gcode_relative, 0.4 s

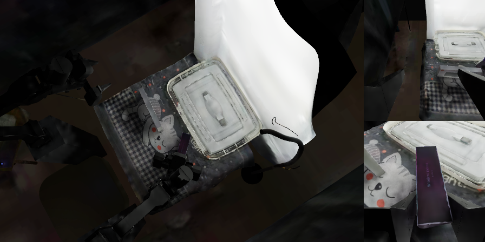R 452 -114 48, 56 48 -68, 64 -77 -2, 33. L 358 245 277, 77 -1 -64, -1 -100 0, 86. Camera 413 -182 1284, 9 14 -99, 85 -52 0

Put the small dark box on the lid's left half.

T1 G91 G1 X-1.8 Y1.5 Z5.0 A-0.1 B-0.1 C0.2 S0.0
T2 G91 G1 X0.0 Y0.4 Z0.0
